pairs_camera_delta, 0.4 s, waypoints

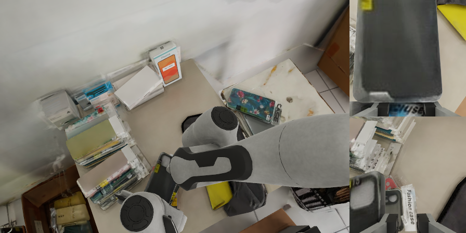R 24 118 871, -33 41 85, 53 -67 52, 19. L -61 280 810, 6 30 95, 92 35 -17, 33. Camera 962, 0 -39 -92

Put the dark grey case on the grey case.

R: position x=-2 y=+35 z=+42 rotation rx=-1.4 ry=-0.5 rz=-1.1 grip=+3 | L: position x=+12 y=-9 z=+47 rotation rx=+2.2 ry=+0.6 rz=+1.5 grip=-1
